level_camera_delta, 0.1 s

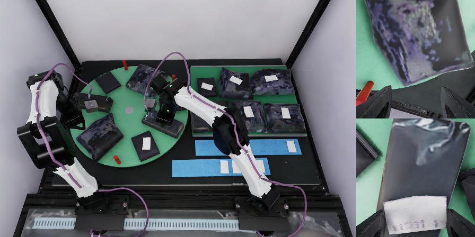R -76 886 517, -25 97 6, 24 0 97, 56. L -401 810 459, 15 99 -5, 43 -11 -90, 48. Camera 965, -2 86 51, 100 2 0

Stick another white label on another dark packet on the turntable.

R500500500500500500494 L456487536512503512501
